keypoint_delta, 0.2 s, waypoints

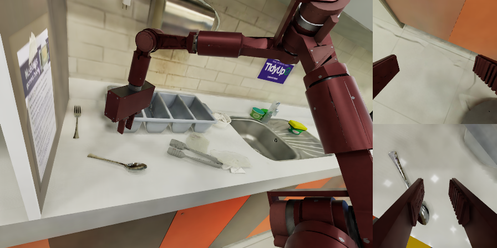R -102 389 512, -8 100 4, 45 -1 89, 29. L -491 930 -124, -38 85 37, 70 0 72, 92. Base. Head -49 40. Camera 491, 16 51 84, 95 -30 0

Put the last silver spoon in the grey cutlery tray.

R511508463502500500485500498 L500500500 B500500500
